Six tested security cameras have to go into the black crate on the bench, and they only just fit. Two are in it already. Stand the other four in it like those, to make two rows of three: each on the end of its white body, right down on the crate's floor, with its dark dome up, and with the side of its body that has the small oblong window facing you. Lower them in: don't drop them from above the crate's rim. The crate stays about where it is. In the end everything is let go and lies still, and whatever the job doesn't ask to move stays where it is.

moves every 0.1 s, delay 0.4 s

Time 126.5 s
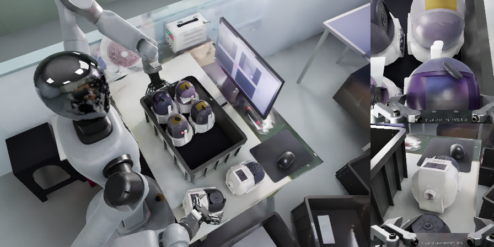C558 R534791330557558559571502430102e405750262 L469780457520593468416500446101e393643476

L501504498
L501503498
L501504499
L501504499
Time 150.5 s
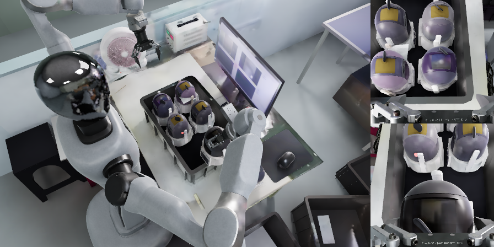C558 R534744384479593530583501556102e525669277 L457735478520593468416500446102e370633458

R510491523
R508490528
R507490529e498481530
R506490524e494479525
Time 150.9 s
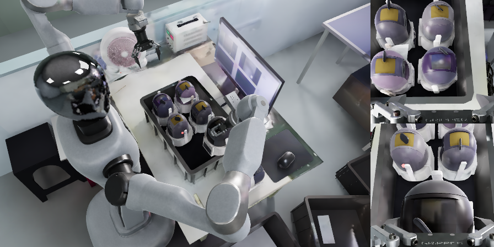C558 R537742395479593530583501556102e527662289 L457735478520593468416500446102e370633458

R508492514
R505492513
R503493513
R502494512e494487513
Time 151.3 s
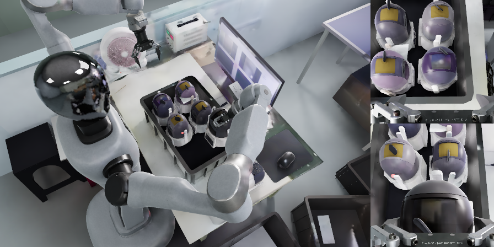C558 R540740405478593530583501556102e528658298 L457735478520593468416500446102e370633458

R501493510e492485511
R504493507
R503493508
R502493508
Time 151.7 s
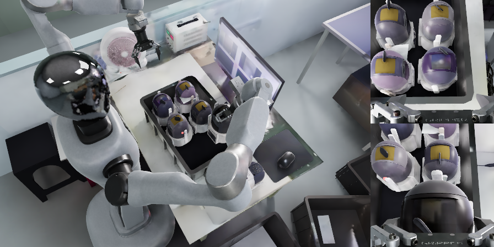C558 R541739409478593530583502556102e527655304 L457735478520593468416500446102e370633458

R501494508e494490508
R500494508e493489508
R502494504
R501494503
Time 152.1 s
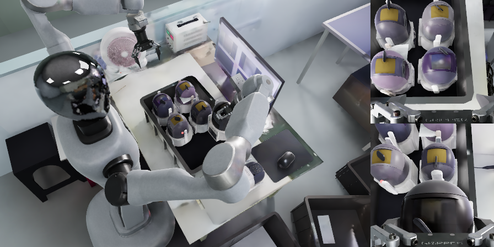C558 R543738411479593530583501556102e526652308 L457735478520593468416500446102e370633458

R500495502
R499495502
R499494502
R499494502
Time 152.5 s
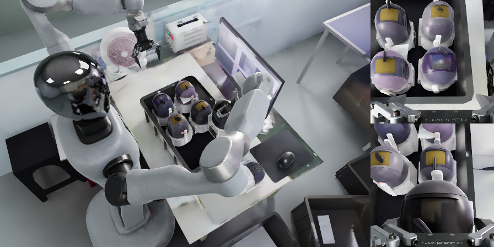C558 R543738413479593530583501556102e524650310 L457735478520593468416500446102e370633458

R499496502
R499498502
R500498501
hold
hold
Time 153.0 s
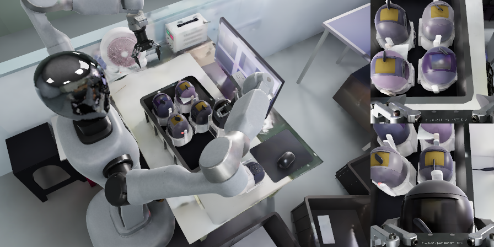C558 R543738413479593530583501556102e524650310 L457735478520593468416500446102e370633458

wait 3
R500509501501500500490
R499518503
R497531501
R496537499
R498540497
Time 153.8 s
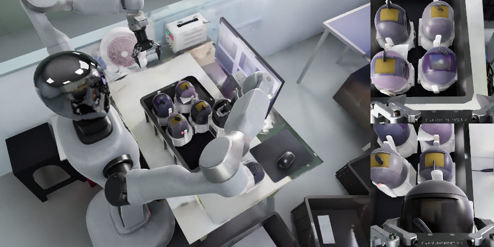C558 R543737414480593532583499556102e525650310 L457735478520593468416500446102e370633458

R498540497
R497526497e503504506
R497527497e503504507
R499533499
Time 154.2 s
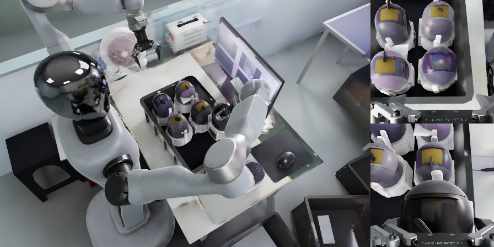C558 R543750415479592532583499556102e527654311 L457735478520593468416500446102e370633458

R497527497
R496528497
R498532500
R496527497
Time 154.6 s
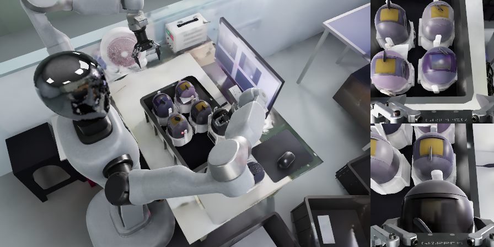C558 R543761415480592533583499555102e530658313 L457735478520593468416500446102e370633458

R496524497
R498524500
R497526498
R498517498
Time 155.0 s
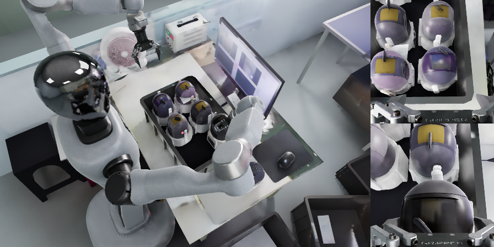C558 R543771414479592532583500555102e532662315 L457735478520593468416500446102e370633458

R499514499
R500514499
R499514498
R499511499
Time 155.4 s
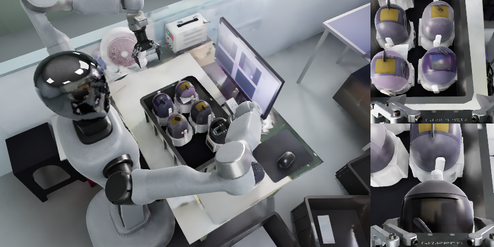C558 R542778414479592532583500556102e534666316 L457735478520593468416500446102e370633458

R499508499
R499508499
R499509499
R499510499
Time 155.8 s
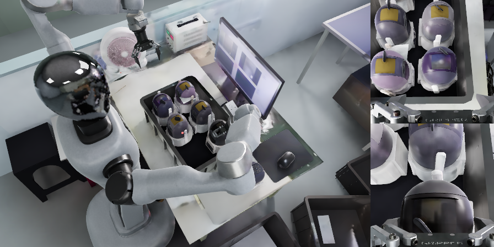C558 R543782414479592532583500556102e535668317 L457735478520593468416500446102e370633458

R499510499
R499507499
R499504499
R499503499
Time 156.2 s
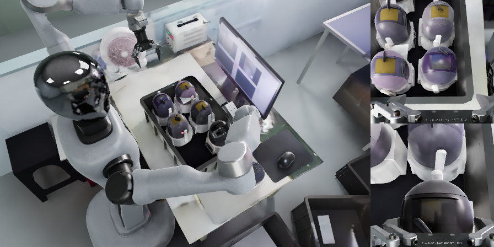C558 R543785414479592532583500556102e535669317 L457735478520593468416500446102e370633458

R499503499
R499502499
hold
hold
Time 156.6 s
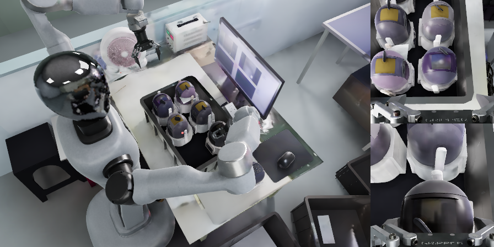C558 R543786414479592532583500556102e535669318 L457735478520593468416500446102e370633458

hold
R499501500500499500514
hold
hold
hold
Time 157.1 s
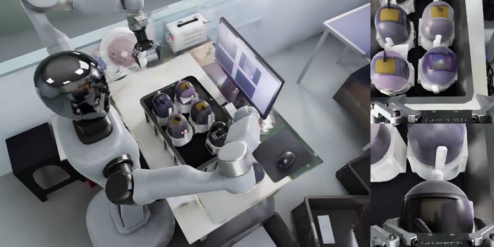C558 R543786414479593532583500556102e536669318 L457735478520593468416500446102e370633458

hold
R499488498
R498476498
R497468498
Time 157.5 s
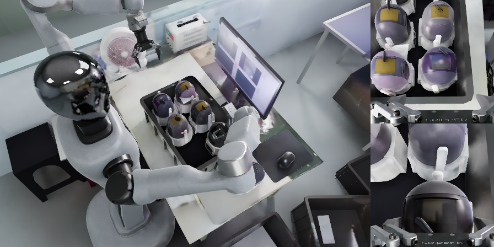C558 R542786414479592532583500557102e535669318 L457735478520593468416500446102e370633458

R497468498
R498470497497502502500
R500471496494502504500
R508475491492502504500
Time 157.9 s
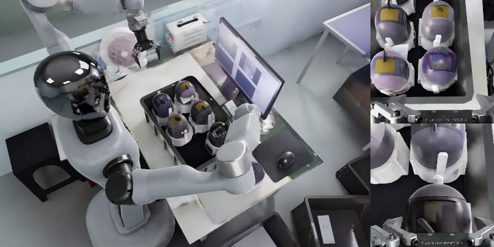C558 R542778414479593531583500556102e534665317 L457735478520593468416500446102e370633458

R514478486491503505500
R511489490495503503500
R507497498
R501501499
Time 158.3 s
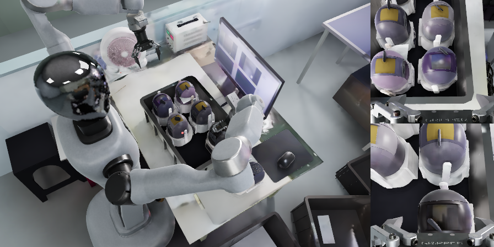C558 R541766411474593524583509555102e531660317 L457735478520593468416500446102e370633458

R501502499
R501502498
hold
hold
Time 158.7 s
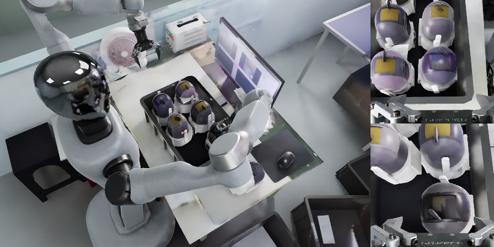C558 R544763409472594521584513552102e531660318 L457735478520593468416500446102e370633458

hold
R513507490e503506497
R542526463499501502500e511520488
R571549422497503505500e517536478
R580564385493505505500e518545471
R565562374489504504500e513542471
R538542407491503503500e508529480
R515517461497502501500e503512492
R504502494
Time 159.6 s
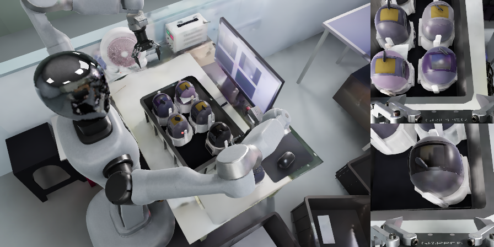C558 R566780380468593517584520551102e535669312 L457735478520593468416500446102e370633458

R501498502
R501498501
R501498501
hold
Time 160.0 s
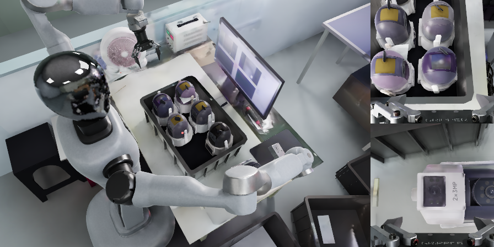C558 R576791357465593511584526547102e538678306 L457735478520593468416500446102e370633458

hold
hold
R497511504498499501500
R495520507497499501500
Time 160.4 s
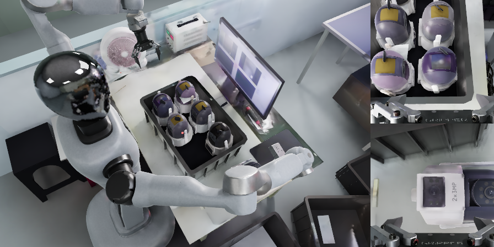C558 R576791357466593511584526547102e538678307 L457735478520593468416500446102e370633458

R493519506497499501500
R495515503
R497513502
R495513501e501502509
R495511502499500501500e501500510
R495509499
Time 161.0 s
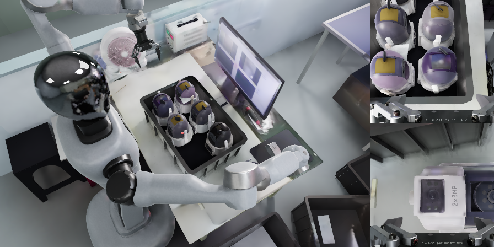C558 R574797359465593507583528548102e539680310 L457735478520593468416500446102e370633458

R496508499
R497507499
R496507499
R496508499
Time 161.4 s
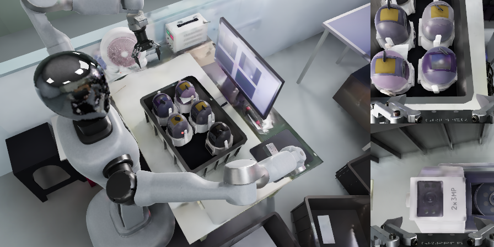C558 R573801360464593507583528547102e539681313 L457735478520593468416500446102e370633458

R496507500
R496504500
R497502500e499497504
R498501500e499497504
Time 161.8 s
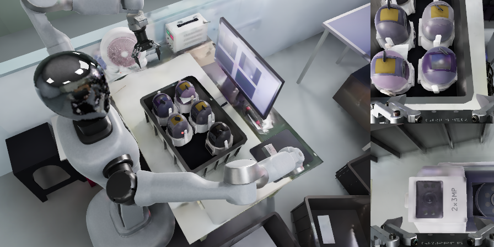C558 R573804360465593507584528547102e539682313 L457735478520593468416500446102e370633458

hold
hold
hold
hold
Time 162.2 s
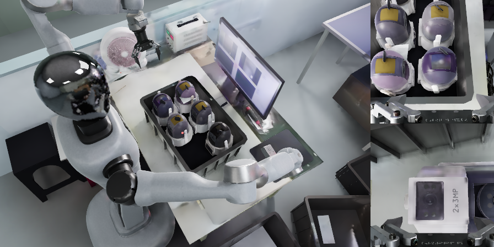C558 R572805360464593507583529547102e540683314 L457735478520593468416500446102e370633458

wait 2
R500501500500500500460
R500500500500500499460
R500500500500500500460
R500500500500500500460
R500500499500500500460
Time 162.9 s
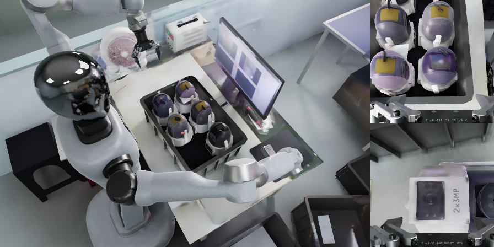C558 R572805360464593507583529547091e539682314 L457735478520593468416500446102e370633458

R500500500500500500460
hold
hold
hold
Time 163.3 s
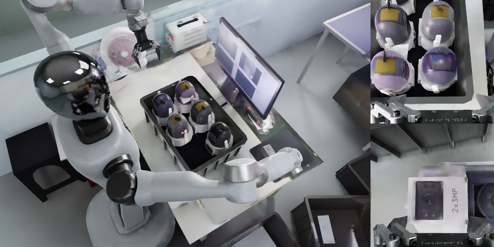C558 R572805360464593507583529547088e539681313 L457735478520593468416500446102e370633458

hold
R498493490502500497490
R496485480503500493490
R493488475506500489490
R489496479509499486490
R483498481510499486490
R484495485510500486490
R487493490511500485490
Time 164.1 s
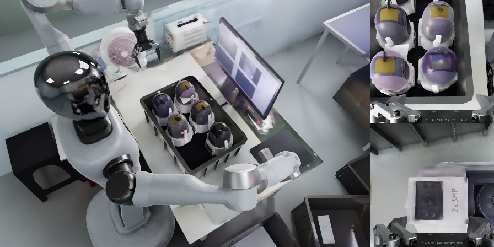C558 R572802353475596511586517549088e535675302 L457735478520593468416500446102e370633458

R488493491511499485490
R488495492510499485490
R489497494510500485490
R491498496511500485490
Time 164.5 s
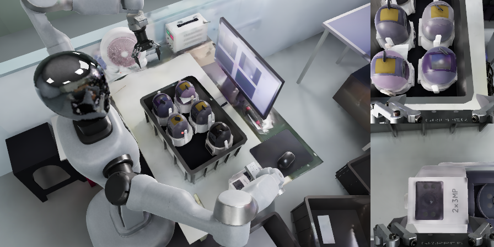C558 R569802345498597523586490550088e526669280 L457735478520593468416500446102e370633458

R491499497511500485490
R494501498511500485490
R494502500511500485490
R496504499511500485490
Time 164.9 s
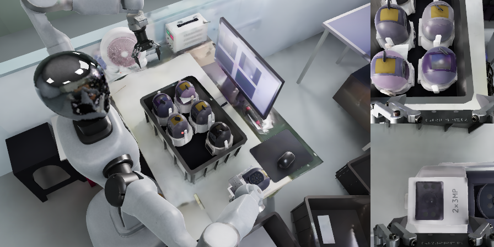C558 R566802340520591536580464548088e514672260 L457735478520593468416500446102e370633458

R496506499510500485490
R498510498510500484490
R498512499510500484490
R499516498510501485490
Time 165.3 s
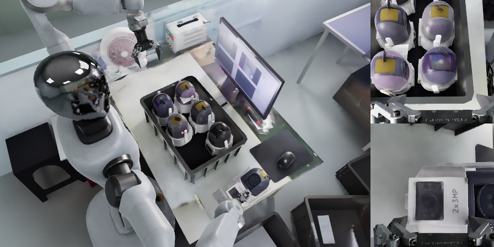C558 R564804339539578549568440541088e504680248 L457735478520593468416500446102e370633458

R501517497509501486490
R502511497506501492490
R504508498505501493490
R506504502506500490490
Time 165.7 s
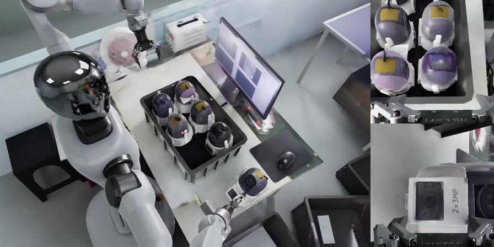C558 R563808339555559559551420532088e500691243 L457735478520593468416500446102e370633458

R504506501506501492490
R505505500504501493490
R505501500503501495490
R505500501504501496490
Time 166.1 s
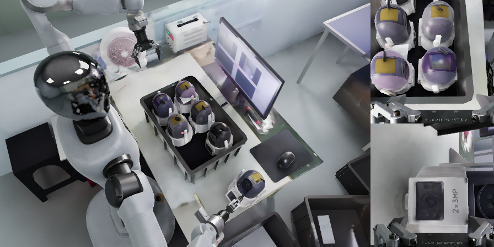C558 R563813338562547563540412525088e493707238 L457735478520593468416500446102e370633458

R505501501504500495490
R504501501504500494490
R505501501503501494490
R504499501502501496490
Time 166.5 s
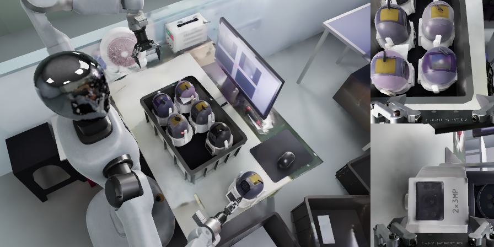C558 R564816338565540565535409522088e487717237 L457735478520593468416500446102e370633458

R504497501
R504496500
R503496501
R503496501
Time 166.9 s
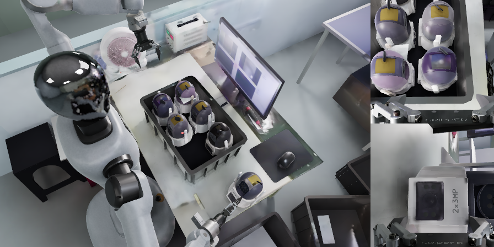C558 R564818338567534566530406518088e484723237 L457735478520593468416500446102e370633458

R503496501
R503497501
R502497501
R501498501
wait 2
R493499493500500500514
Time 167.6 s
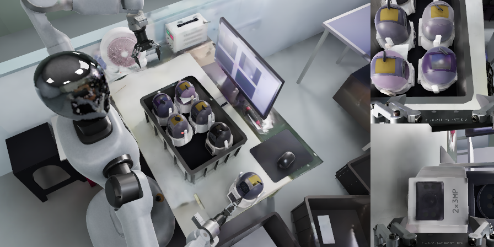C558 R565817338568533566529406518088e484724237 L457735478520593468416500446102e370633458

R485499485500500500514
R480493483498499503512
R478489482496499507500
R484470491494498511500
R489457498492497515500
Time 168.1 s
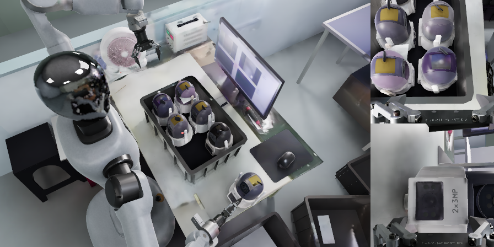C558 R563815336568530566527405516098e488717238 L457735478520593468416500446102e370633458

R488451504491494517500
R488452499490496518500
R493455496490498515500
R496459496491498512500
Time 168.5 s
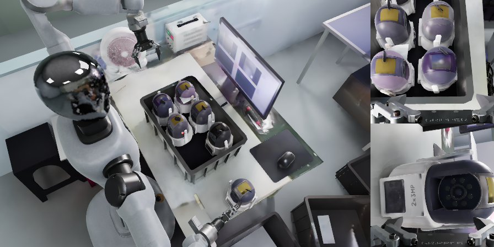C558 R560801331564542564539410520101e502686249 L457735478520593468416500446102e370633458

R497479494495499507500
R499496494497500502500
R496506493
R497505495
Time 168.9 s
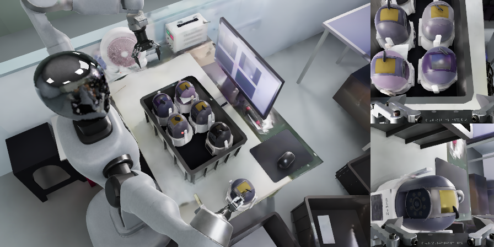C558 R557782333549562561557424531101e509650273 L457735478520593468416500446102e370633458

R498505495
R498505495
R499504496
R499502496
